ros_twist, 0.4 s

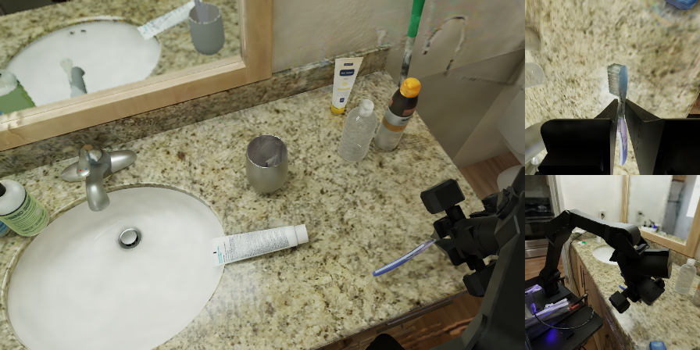R 149 -421 69, 38 -11 -92, -89 23 -39, 5. Camera 146 0 758, 39 -35 -85, -67 -74 -1

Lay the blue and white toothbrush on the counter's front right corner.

twist: {linear: {x: -0.015, y: -0.003, z: -0.035}, angular: {x: 0.10, y: 0.06, z: -0.04}}
gripper: {position: 0.000}
